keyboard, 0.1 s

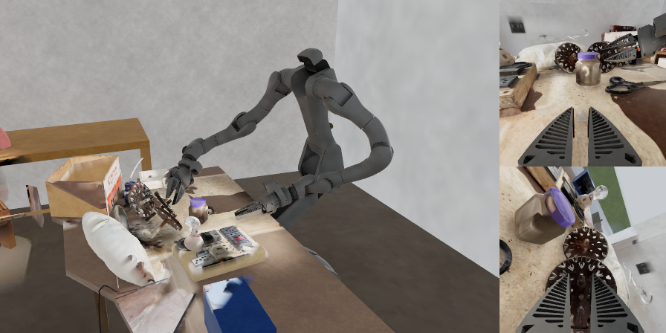R -340 787 1747, -19 36 -91, -48 -84 -24, 36. L -48 845 1706, -92 33 -21, -22 0 98, 26. Base. Camera 868, 0 34 94, 100 0 0

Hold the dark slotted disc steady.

R> a1 f1 s2 x3 L> a1 f1 x1
